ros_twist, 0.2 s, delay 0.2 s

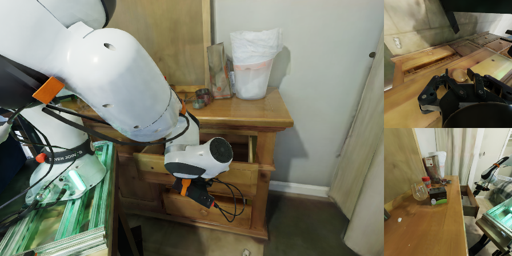R 358 -13 -192, -12 63 -77, -72 49 50, 61. Camera 222 -584 342, 25 86 -45, 95 -32 -8

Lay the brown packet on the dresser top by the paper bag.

twist: {linear: {x: 0.055, y: -0.081, z: 0.183}, angular: {x: -0.45, y: 0.42, z: -0.47}}
gripper: {position: 0.070}
